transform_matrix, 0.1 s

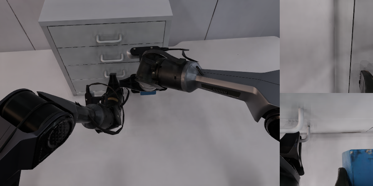R 390 -36 156, 48 -5 -88, -5 -100 3, 50. L 454 64 58, 82 -13 -56, 56 -4 83, 6. Camera 4 38 678, 56 -7 -82, -13 -99 0
right matrix: 0.876 -0.055 0.479 0.390 -0.034 -0.998 -0.052 -0.036 0.481 0.029 -0.876 0.156; gripper: 0.050
left matrix: 0.133 0.557 0.820 0.454 0.990 -0.044 -0.130 0.064 -0.036 0.829 -0.557 0.058; gripper: 0.006

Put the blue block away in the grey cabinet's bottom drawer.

right matrix: 0.874 -0.057 0.482 0.391 -0.037 -0.998 -0.051 -0.035 0.484 0.026 -0.875 0.157; gripper: 0.009
left gripper: 0.002
